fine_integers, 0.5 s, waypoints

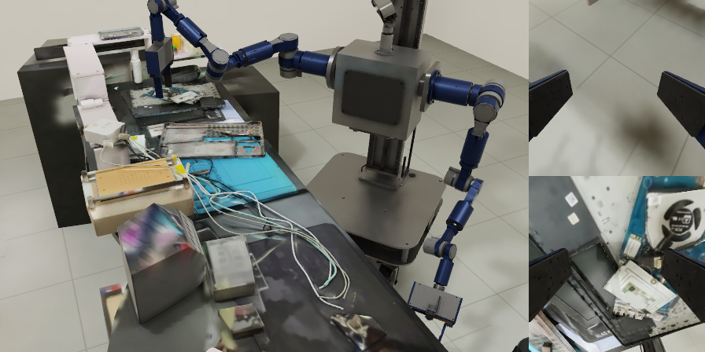R 390 -712 74, -1 -1 -100, -95 -32 2, 86. L 561 387 -487, 72 1 -69, 3 -100 2, 86. Base. Head -58 29. Camera 1790 513 865, -73 -42 -54, -50 87 0
38987,-71243,7385,25398,-18213,-102,8574,56121,38717,-48712,28836,466,12339,8600,0,0,0,-10192,4984

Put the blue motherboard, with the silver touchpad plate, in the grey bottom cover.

34032,-76795,7611,25911,-17746,-61,8582,56108,38720,-48729,28846,450,12320,8600,1,0,-32,-10187,4985
